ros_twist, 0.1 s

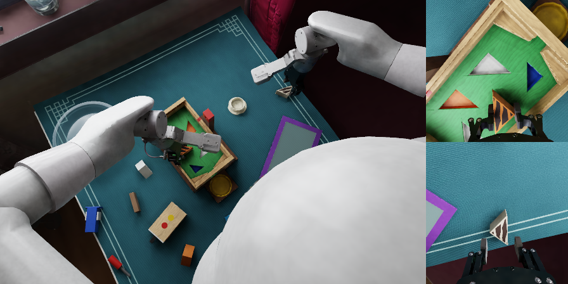R 353 -368 64, 0 0 -100, 97 -23 0, 40. L 345 31 69, -11 -19 -98, -79 61 -3, 29. Camera 124 56 916, 22 -14 -97, -52 -86 0

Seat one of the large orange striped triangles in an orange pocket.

right_twist: {linear: {x: 0.000, y: 0.000, z: 0.000}, angular: {x: 0.00, y: 0.00, z: 0.00}}
right_gripper: {position: 0.040}
left_twist: {linear: {x: 0.000, y: 0.000, z: 0.000}, angular: {x: 0.00, y: 0.00, z: 0.00}}
left_gripper: {position: 0.020}
